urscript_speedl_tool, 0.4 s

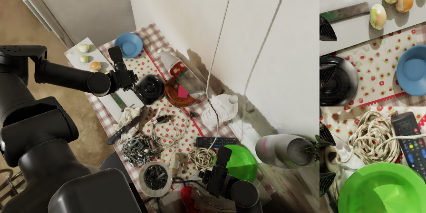R 219 968 -63, 9 100 -1, 92 -9 -38, 47. L -149 920 381, -5 95 31, 94 -6 34, 41. Camera 1063, 0 96 27, 100 0 0

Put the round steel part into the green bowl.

speedl(in_tool([0.054, 0.205, 0.019, -0.34, 0.19, -0.77]), a=5) # right
rq_move(251) # right
speedl(in_tool([-0.209, 0.187, -0.062, -0.07, -0.26, -0.14]), a=5) # left
rq_move(156) # left
